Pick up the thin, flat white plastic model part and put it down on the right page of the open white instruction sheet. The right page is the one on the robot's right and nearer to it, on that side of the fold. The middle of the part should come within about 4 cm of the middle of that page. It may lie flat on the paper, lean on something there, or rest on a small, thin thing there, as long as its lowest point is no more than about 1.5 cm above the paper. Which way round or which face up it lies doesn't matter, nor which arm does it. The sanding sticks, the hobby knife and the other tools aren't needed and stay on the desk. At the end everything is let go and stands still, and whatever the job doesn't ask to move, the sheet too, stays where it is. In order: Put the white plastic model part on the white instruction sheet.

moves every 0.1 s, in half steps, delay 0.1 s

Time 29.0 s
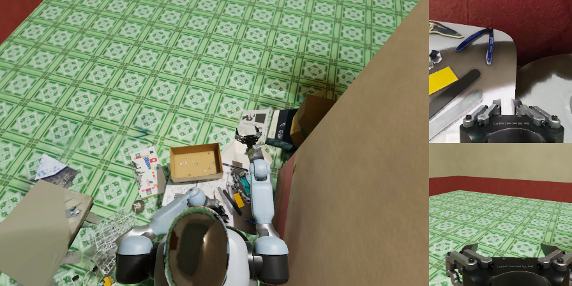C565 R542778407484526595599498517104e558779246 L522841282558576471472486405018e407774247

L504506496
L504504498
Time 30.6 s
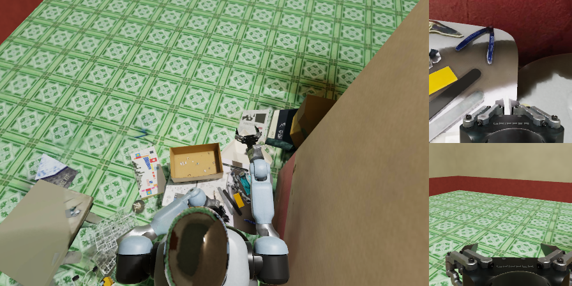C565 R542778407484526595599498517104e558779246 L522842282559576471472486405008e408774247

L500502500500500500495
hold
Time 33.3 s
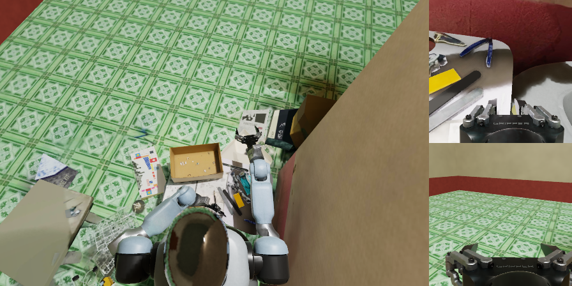C565 R542778407484526595599498517104e558779246 L516835283568567470472486405031e401772244

L496502500
hold
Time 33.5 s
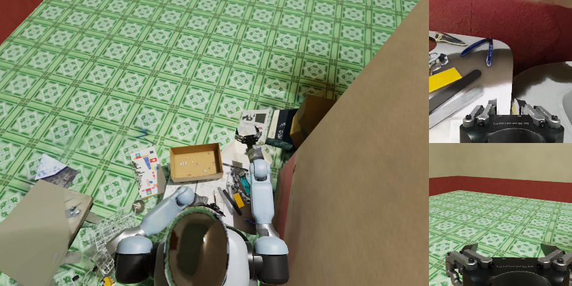C565 R542778407484526595599498517104e558779246 L515835284569566470472486405031e399771244

hold
hold
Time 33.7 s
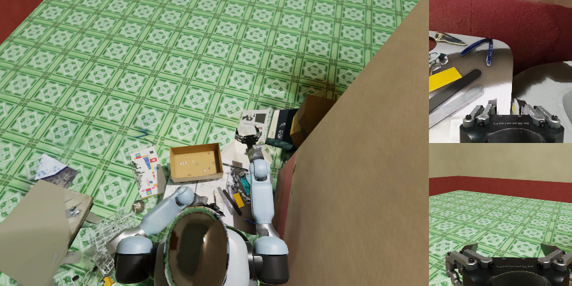C565 R542778407484526595599498517104e558779246 L515835284569566470471486405031e399771244

hold
L504502498498502500500
L508504497498504500500
L514502497
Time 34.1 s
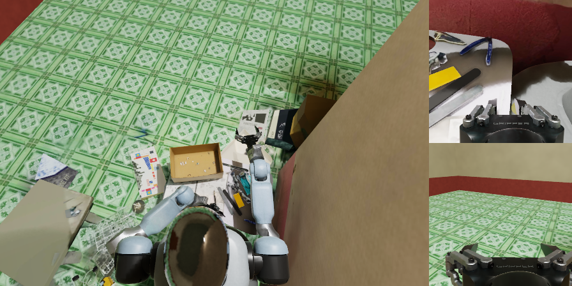C565 R542778407484526595599498517104e558779246 L515836284568566469471486405031e400771245

L515502494500504500495
L513504495500506500495
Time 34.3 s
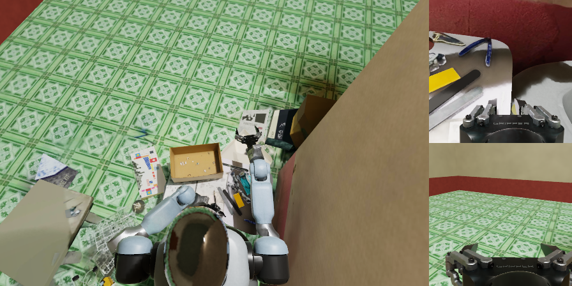C565 R542778407484526595599498517104e558779246 L516836283568566468470486406031e401771246

L512504497500506500500
L512504497500506500495
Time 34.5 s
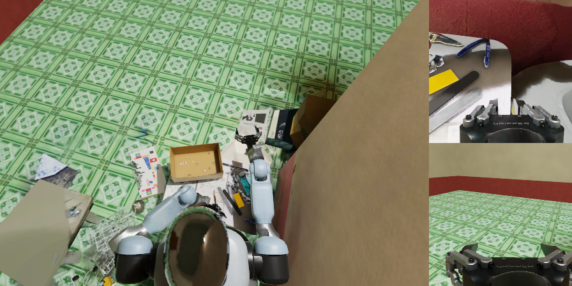C565 R542778407484526595599498517104e558779246 L517836283567566467468486406028e402772247

L513504495e505498524
L513504495500506500500e503498524
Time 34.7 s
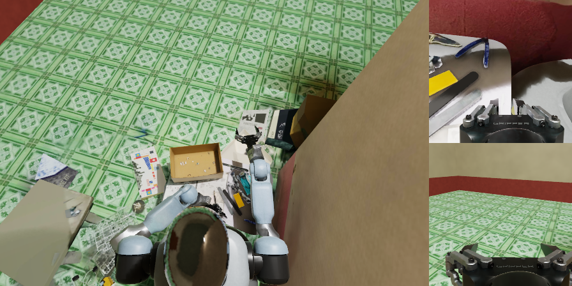C565 R542778407484526595599498517104e558779246 L518837283567566466466486407025e402772248

L508508495500506502495
L510508497500506500500
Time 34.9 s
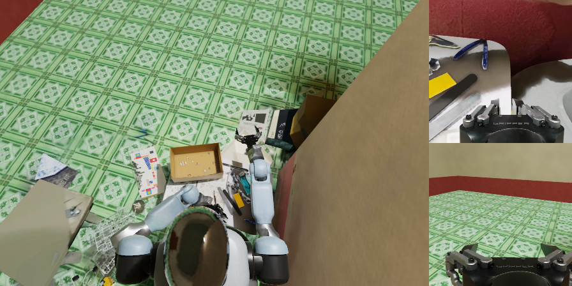C565 R542778407484526595599498517104e558779246 L519837282566566464465486408023e403772250

L513504495
L510506497500504500500
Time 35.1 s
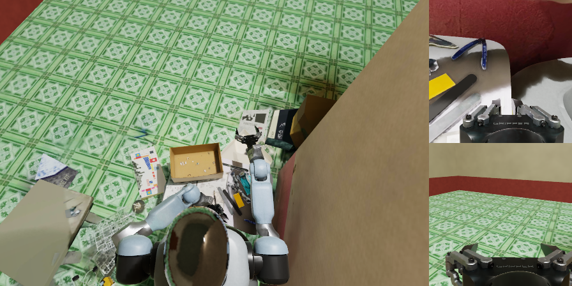C565 R542778407484526595599498517104e558779246 L520838282565566463463486408020e404772251

L510508497e506500517
L510508497500504500500e506498519
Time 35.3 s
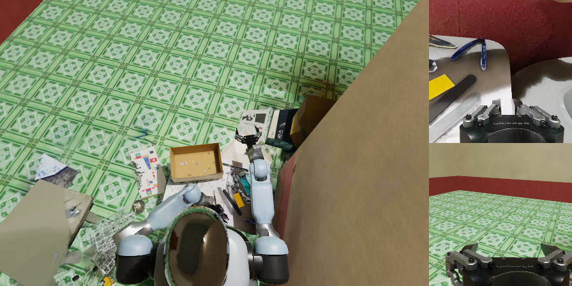C565 R542778407484526595599498517104e558779246 L521839282565566463462486409020e404772252

L506510497
L506512499
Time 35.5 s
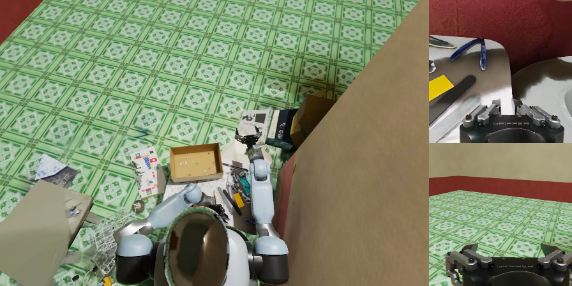C565 R542778407484526595599498517104e558779246 L521840281564566462461486409020e405772254

L506508497
L504506498
